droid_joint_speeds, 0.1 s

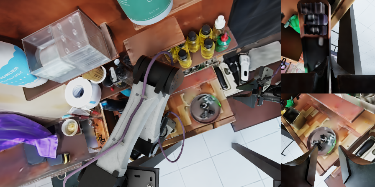R joints -7 197 83 47 -75 -46, 282 -106 176, 22 95 -24, 90 -29 -32, 41. L joints -23 189 39 59 -8 14, 63 237 185, 2 13 -99, -60 -79 -12, 3. Camera 147 20 1070, 14 28 -95, 4 -96 -27

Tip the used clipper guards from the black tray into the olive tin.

[0.00, 0.00, 0.00, 0.00, 0.00, 0.00, 0.54, -0.08, -0.19, 0.32, -1.19, -0.09, 0.28, 1.00]
